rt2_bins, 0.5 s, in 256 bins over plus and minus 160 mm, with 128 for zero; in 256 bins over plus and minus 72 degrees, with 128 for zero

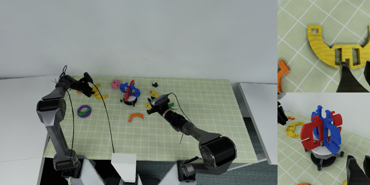R 341 -105 173, 77 54 -33, 58 -82 1, 15. L 464 288 52, 31 -39 -87, -79 -61 -1, 26. Camera -128 -32 944, 55 0 -83, 3 -100 2

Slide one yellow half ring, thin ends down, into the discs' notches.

0 128 128 128 128 128 128 218 133 119 110 128 128 127 191
